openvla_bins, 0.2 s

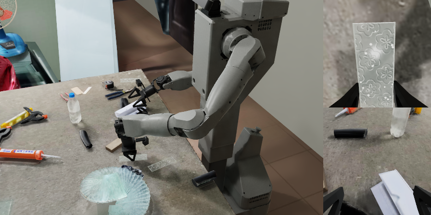R -171 -37 2156, -86 51 -2, -34 -54 76, 89. L -152 256 1920, 19 80 57, 7 57 -82, 43. Camera 1312, 0 -83 -56

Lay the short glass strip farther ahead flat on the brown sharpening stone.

128 128 128 128 128 128 252 125 109 126 128 122 122 89
